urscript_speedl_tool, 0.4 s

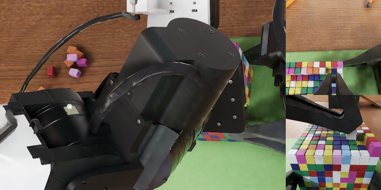R -151 670 336, -98 14 17, 17 0 99, 81. L -166 608 348, 15 66 73, 98 0 -20, 6. Camera 698, -33 83 44, 93 37 0

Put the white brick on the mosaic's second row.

speedl(in_tool([0.000, 0.000, 0.000, 0.00, 0.00, 0.00]), a=5) # right
rq_move(44) # right
speedl(in_tool([-0.001, 0.000, 0.003, 0.00, 0.00, 0.00]), a=5) # left
rq_move(248) # left
